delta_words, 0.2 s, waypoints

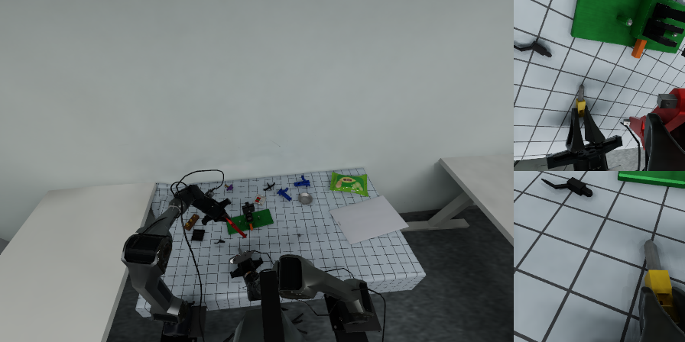R -90 967 317, -30 65 70, 92 -1 40, 14. L -154 794 435, 49 87 5, 76 -46 46, 10. Camera 984, -2 75 66, 100 3 0

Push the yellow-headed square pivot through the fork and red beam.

R right 0 close 14 L right 3 down 16 tipnear 9 ccw 9 tipright 6 close 10
